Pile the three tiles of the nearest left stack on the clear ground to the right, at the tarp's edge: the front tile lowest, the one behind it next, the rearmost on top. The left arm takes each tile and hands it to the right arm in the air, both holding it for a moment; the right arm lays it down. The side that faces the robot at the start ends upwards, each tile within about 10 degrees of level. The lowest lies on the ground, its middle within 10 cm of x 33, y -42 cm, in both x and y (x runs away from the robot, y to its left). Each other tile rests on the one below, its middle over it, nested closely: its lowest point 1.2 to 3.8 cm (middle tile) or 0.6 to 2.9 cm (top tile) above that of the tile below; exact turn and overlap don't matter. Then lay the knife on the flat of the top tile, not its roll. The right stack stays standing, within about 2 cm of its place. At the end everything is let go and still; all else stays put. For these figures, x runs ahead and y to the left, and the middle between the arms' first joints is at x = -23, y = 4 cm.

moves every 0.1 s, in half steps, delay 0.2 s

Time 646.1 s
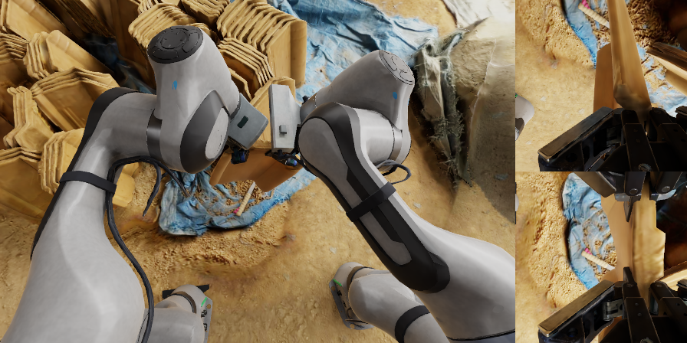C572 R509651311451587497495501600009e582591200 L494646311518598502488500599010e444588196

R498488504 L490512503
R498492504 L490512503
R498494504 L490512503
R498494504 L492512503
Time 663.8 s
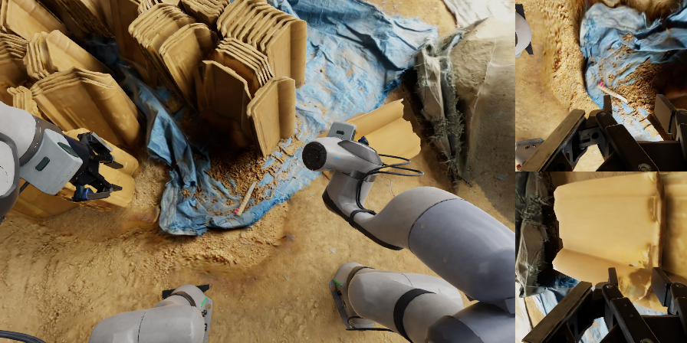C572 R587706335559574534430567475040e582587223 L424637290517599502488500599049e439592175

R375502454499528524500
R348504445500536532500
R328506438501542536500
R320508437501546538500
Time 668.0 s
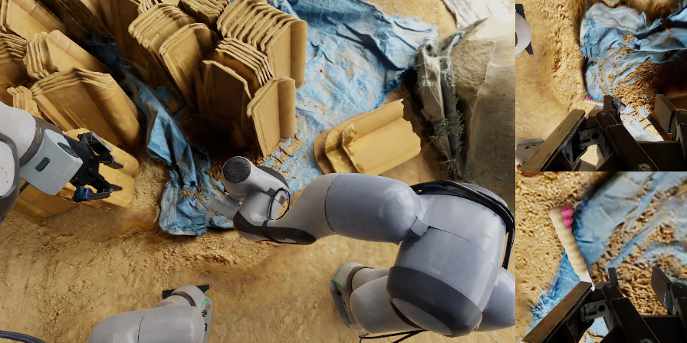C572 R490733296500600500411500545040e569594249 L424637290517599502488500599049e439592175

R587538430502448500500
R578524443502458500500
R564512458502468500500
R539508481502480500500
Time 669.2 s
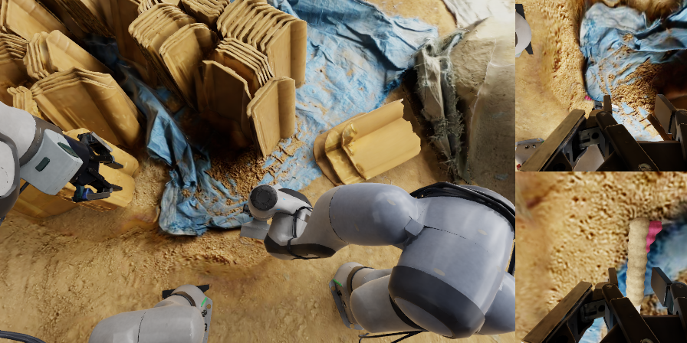C572 R506749284500600502401500515040e570594250 L424637290517599502488500599049e439592175

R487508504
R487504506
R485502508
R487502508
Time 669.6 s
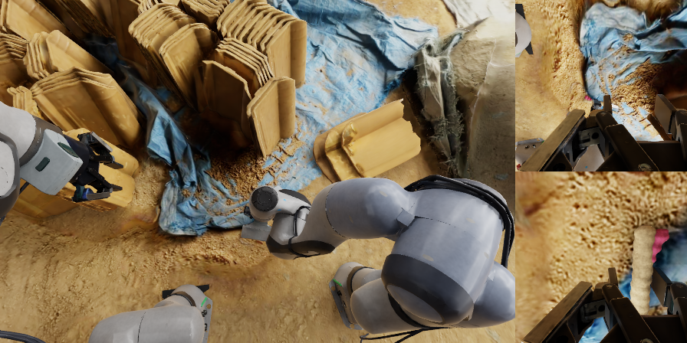C572 R507751283500600501401500515040e569595252 L424637290517599502488500599049e439592175

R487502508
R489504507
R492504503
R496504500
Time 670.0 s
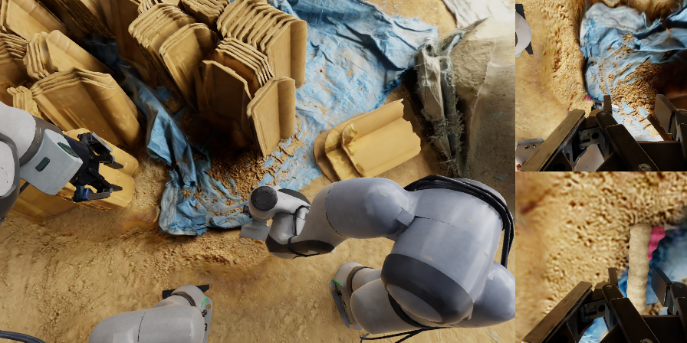C572 R505750284499600501401499515040e569595253 L424637290517599502488500599049e439592175

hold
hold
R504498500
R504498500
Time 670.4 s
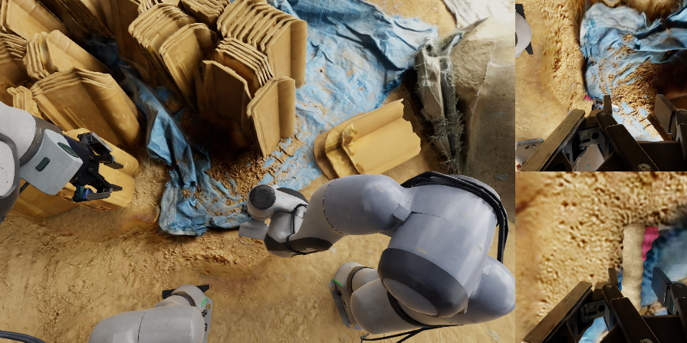C572 R504751284499600500401499515040e568596254 L424637290517599502488500599049e439592175

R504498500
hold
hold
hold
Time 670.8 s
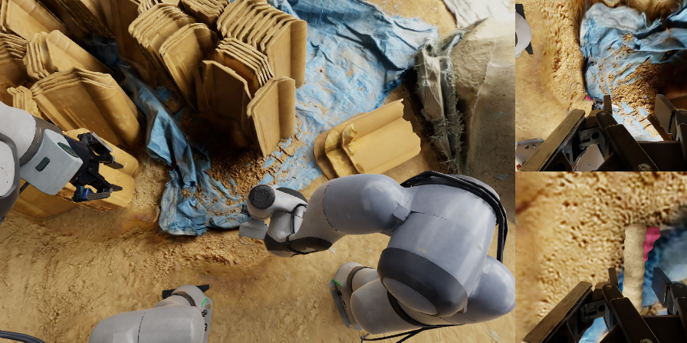C572 R505751284500600500401500515040e568596254 L424637290517599502488500599049e439592175

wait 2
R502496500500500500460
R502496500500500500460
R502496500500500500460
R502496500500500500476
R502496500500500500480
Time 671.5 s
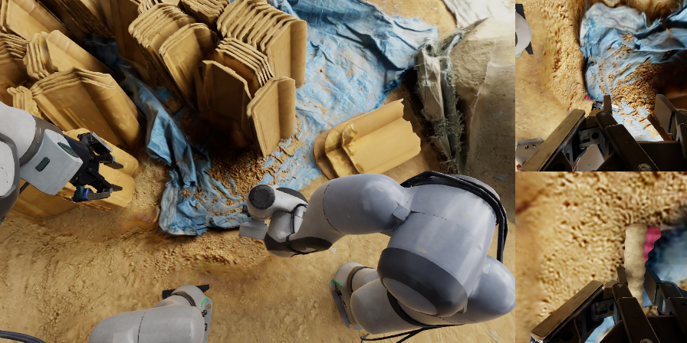C572 R505751284500600500401500515020e568596254 L424637290517599502488500599049e439592175

R502496500500500500480
R502496500500500500480
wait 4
R500486498
R500474498
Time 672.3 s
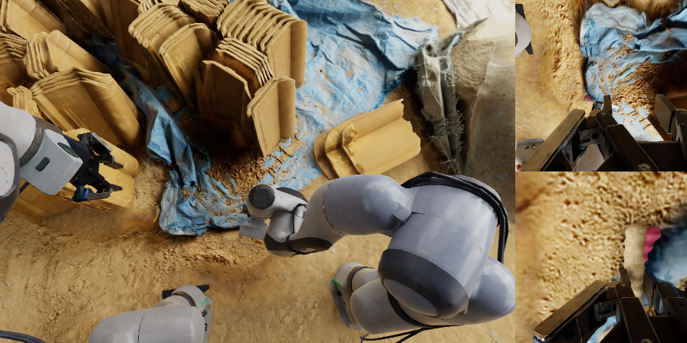C572 R505751285500600500401500515020e569596253 L424637290517599502488500599049e439592175

R500440498
R504408500
R508384503504496500490
R513370506508494499490
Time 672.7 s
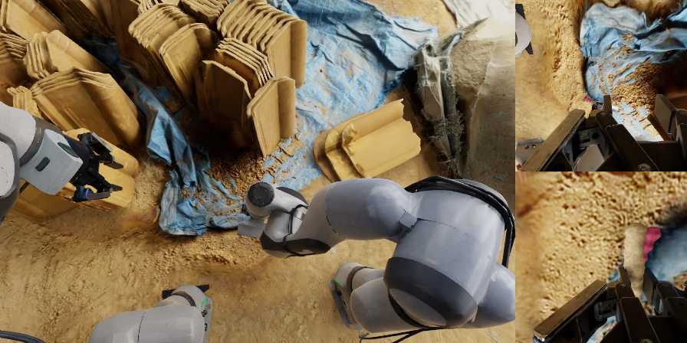C572 R504747284500600498401500517020e570594249 L424637290517599502488500599049e439592175

R517392506510494497490
R518416504510496497490
R516454504506498499490
R510482501
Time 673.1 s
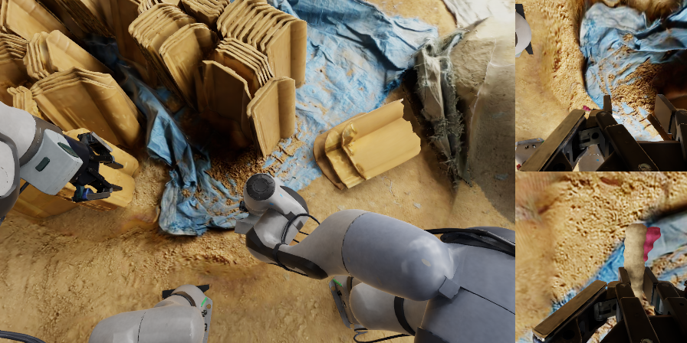C572 R504728284500600499401500516019e574589230 L424637290517599502488500599049e439592175

R504498500
R500504500
R498504500
R496502501
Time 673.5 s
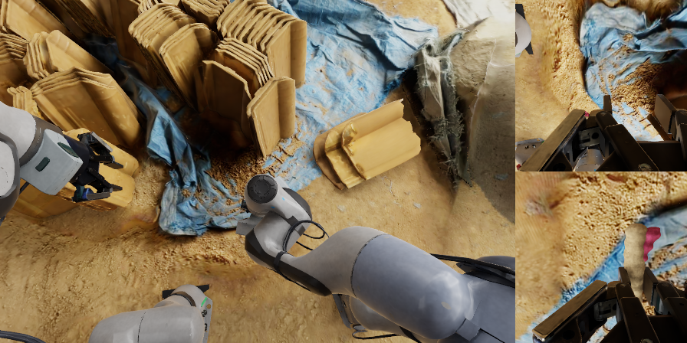C572 R505726284501600501401501516019e575588222 L424637290517599502488500599049e439592175

R496502503
R496502503
R494502501
R494502499
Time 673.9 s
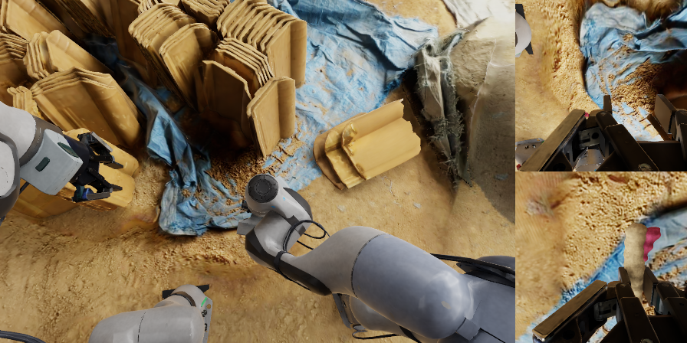C572 R506726284501600500401501515019e575588223 L424637290517599502488500599049e439592175

R494502499
R494504501
R496504501
R498504502
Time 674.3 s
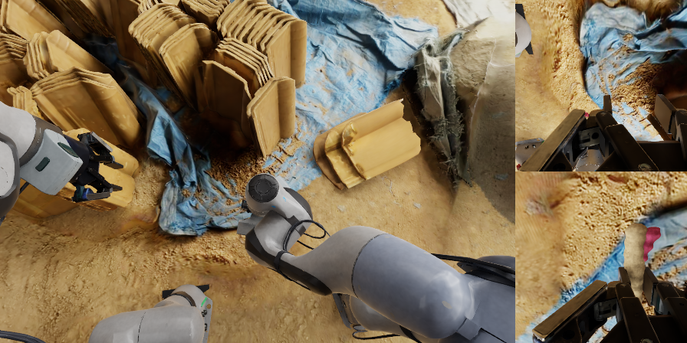C572 R505726284500600500401500515019e575588223 L424637290517599502488500599049e439592175

hold
hold
hold
hold
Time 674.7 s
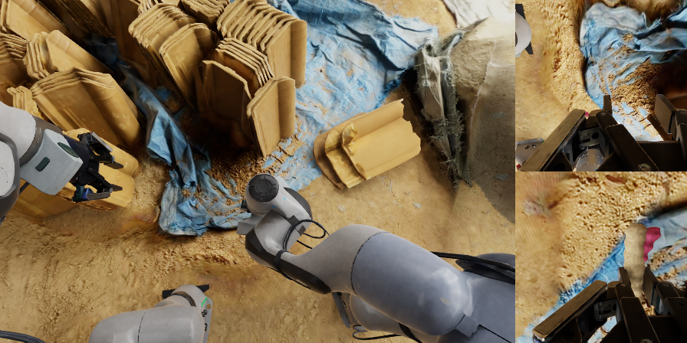C572 R505726284500600500401500515019e575588223 L424637290517599502488500599049e439592175

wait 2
R507494505
R515490510500502500490
R539478523500506500490
R560468534500510500490
R597452548502516498490
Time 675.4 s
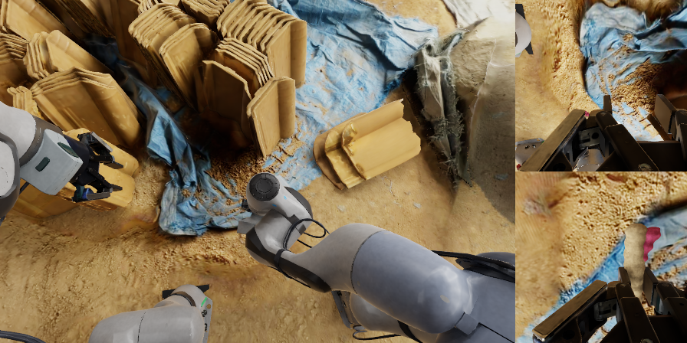C572 R506726285499600499401499516019e576588223 L424637290517599502488500599049e439592175

R626438556504520497490
R651434563505524495490
R665436567505526495490
R675448568505528495490
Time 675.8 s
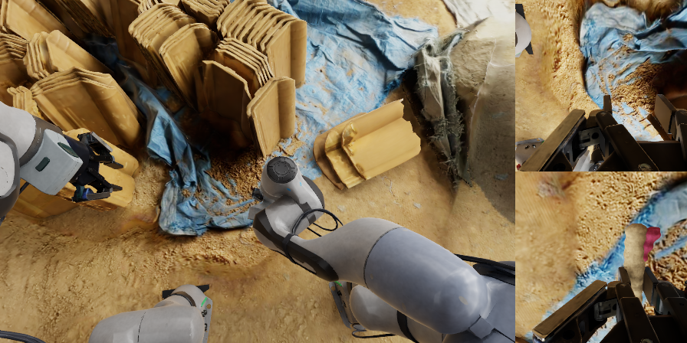C572 R518721295498600498403498525019e578588220 L424637290517599502488500599049e439592175

R677462571502530496490
R680476573502532496490
R684486576500532496490
R686492578499530494490
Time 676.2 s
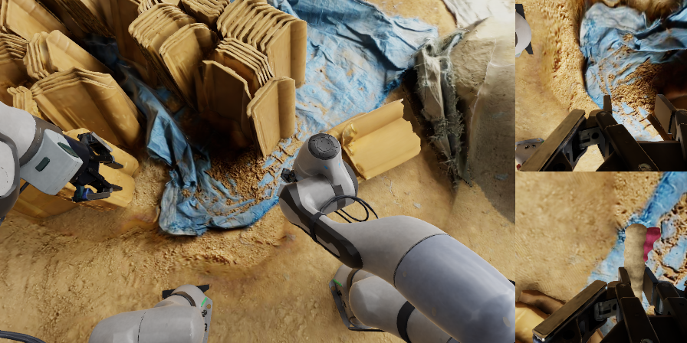C572 R542715308497600500408497540019e581588214 L424637290517599502488500599049e439592175

R684496578499530494490
R677498583497530494490
R670500592497530496490
R669500600496530498490
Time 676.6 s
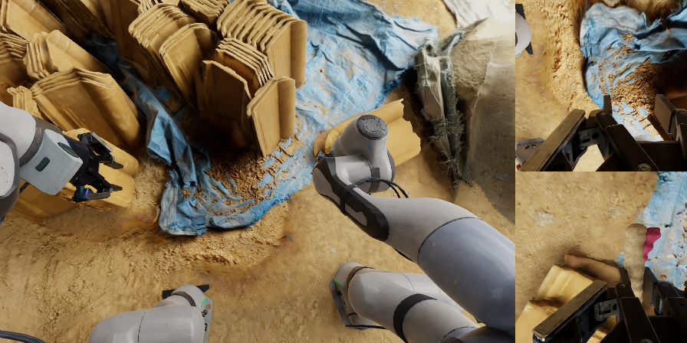C572 R570714319499600501416498555019e583588218 L424637290517599502488500599049e439592175

R668504604496528498490
R670506606496528498490
R670506608496528498490
R664510605496528498490
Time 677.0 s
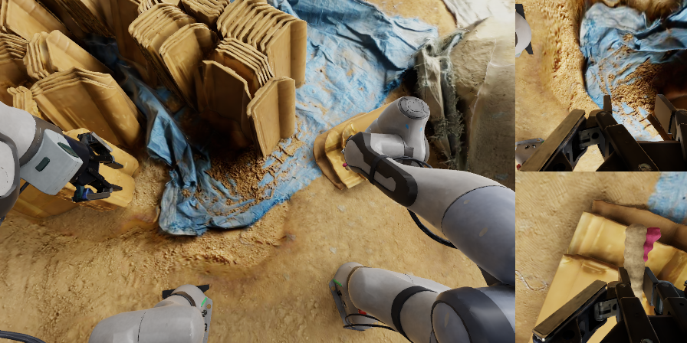C572 R596713333499600502426498568019e587588230 L424637290517599502488500599049e439592175

R659514601496528498490
R634532585494522497490
R612548571494520497490
R574568550494514499490
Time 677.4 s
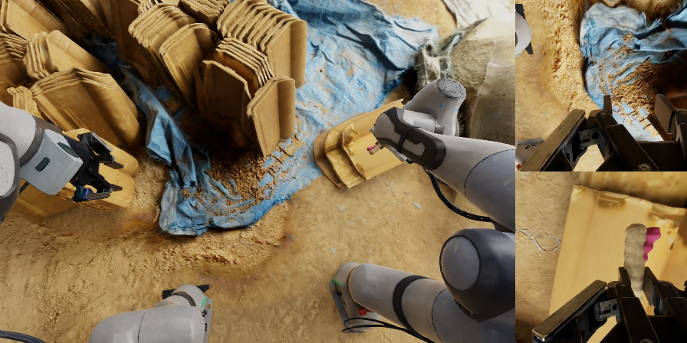C572 R620715346499600503437497578019e595590244 L424637290517599502488500599049e439592175

R548580536494510497490
R525580525496504498490
R512574518
R507556511
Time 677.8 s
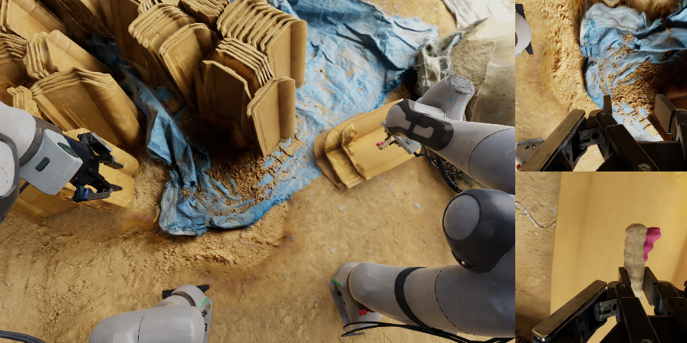C572 R628725351498600501441498581019e600594255 L424637290517599502488500599049e439592175

R507540509
R507524509
R507516509500504496490
R507508507500504496490
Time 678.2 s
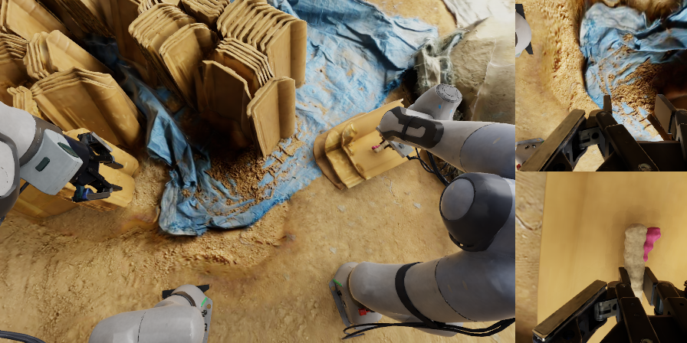C572 R629735352498600500441499581019e603598262 L424637290517599502488500599049e439592175

R507504507499504496490
R507502505499504496490
R505500507499504496490
R505498507499504496524
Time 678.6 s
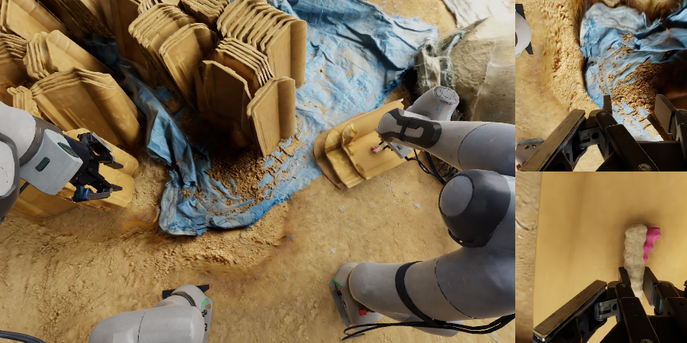C572 R629737352498600500441498581019e604599263 L424637290517599502488500599049e439592175

R505498507499504496524
R505498507499504496524
R505498507499504496517
R503498504
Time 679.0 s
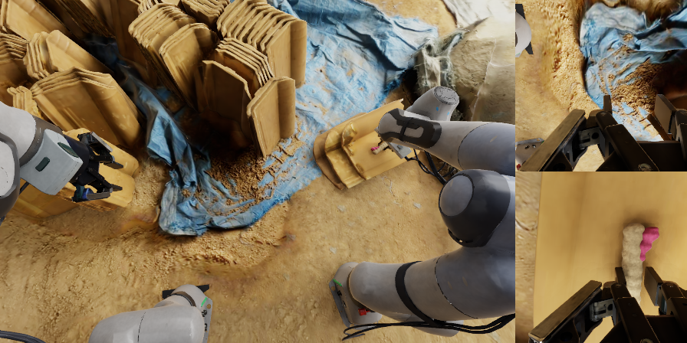C572 R629737352498600500441499581039e604599263 L424637290517599502488500599049e439592175

hold
hold
hold
hold
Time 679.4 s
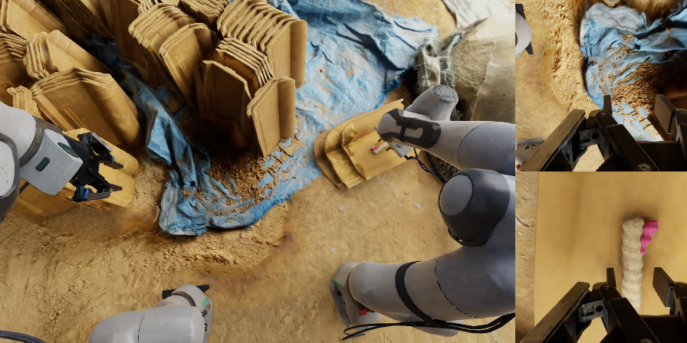C572 R630737353500600500442500582044e604599264 L424637290517599502488500599049e439592175

hold
hold
hold
R500490498
R502480498
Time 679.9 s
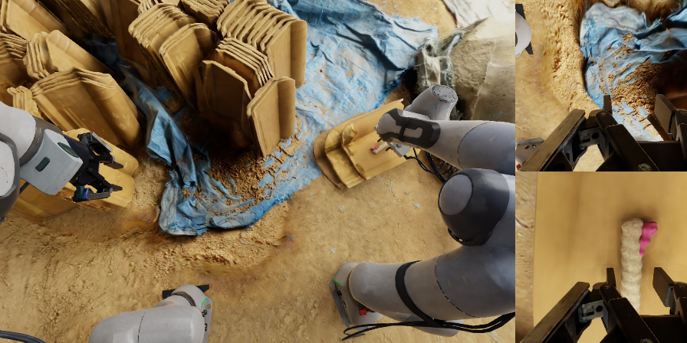C572 R629737353500600500442500582044e604599264 L424637290517599502488500599049e439592175

R502454498
R500428498
R499396494
R496370487
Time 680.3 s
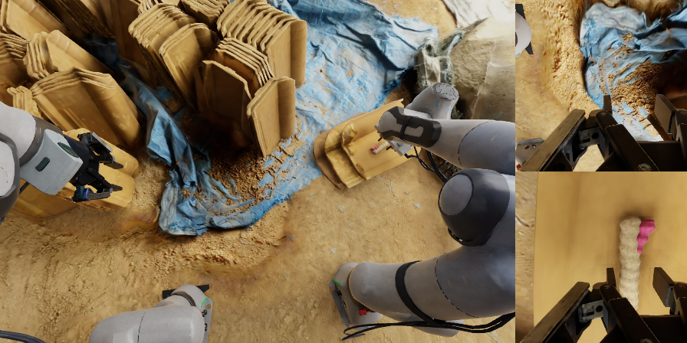C572 R630734354500600499442501582044e603598262 L424637290517599502488500599049e439592175

R488354468
R478348451
R467346427
R455348408
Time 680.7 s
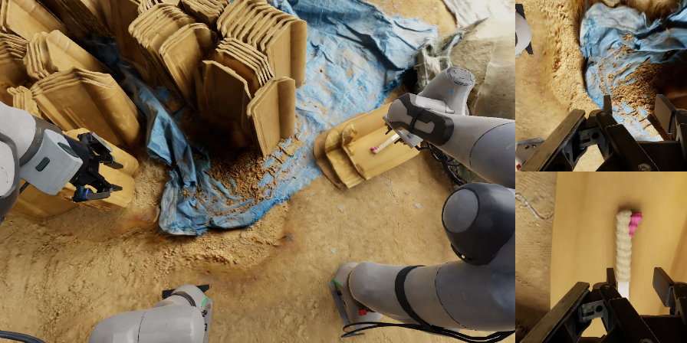C572 R630716353501600498442502582044e600594253 L424637290517599502488500599049e439592175

R450364399505500505500
R448378399505498505500
R454412416507498505500
R460440434507498507500
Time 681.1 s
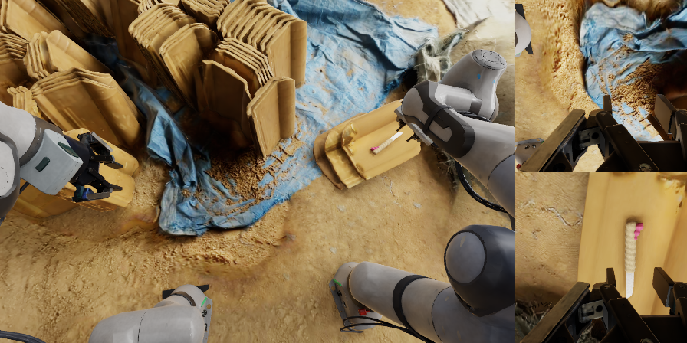C572 R627694343503600497443504582044e593589237 L424637290517599502488500599049e439592175

R467474458505498507500
R473494472505496509500
R476506485503496508500
R477508489503496508500
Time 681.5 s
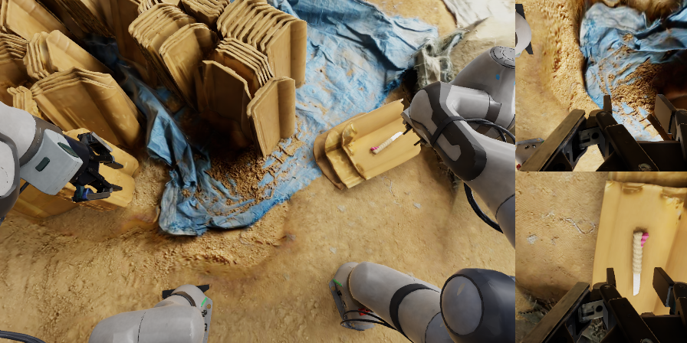C572 R625686336504600498443504582044e589587227 L424637290517599502488500599049e439592175

R479506491505496509500
R479504491505496509500
R483502492505496507500
R489498495505496505500
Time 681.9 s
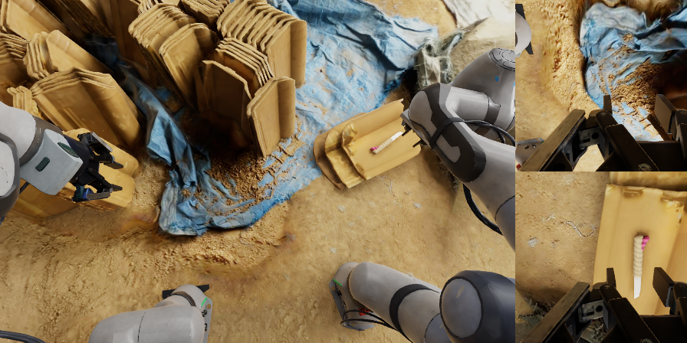C572 R623687335502600498443503582044e588587226 L424637290517599502488500599049e439592175

R494496497
R500496500
hold
hold
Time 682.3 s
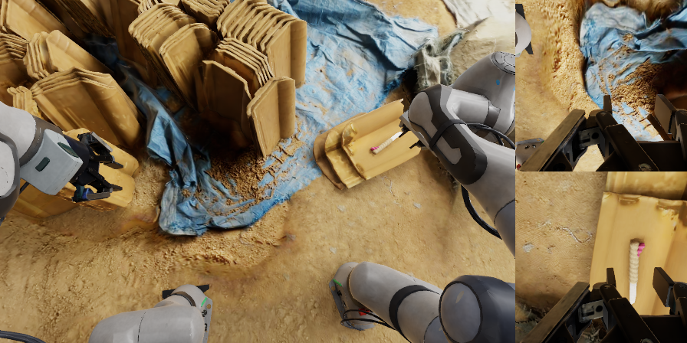C572 R622687334500600500442500581044e588587225 L424637290517599502488500599049e439592175

R504502502
hold
hold
hold
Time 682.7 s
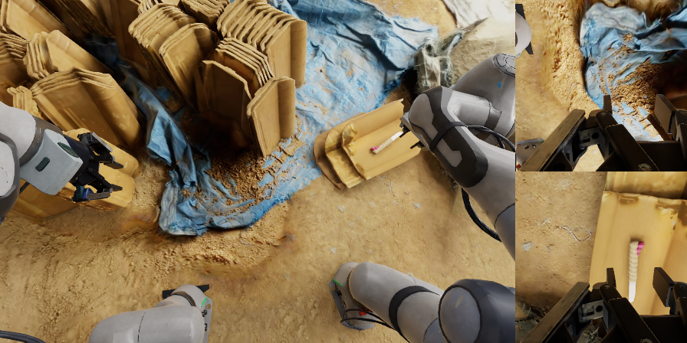C572 R622686334500600501442499581044e588587224 L424637290517599502488500599049e439592175

R498502504
R498502504
hold
hold
hold
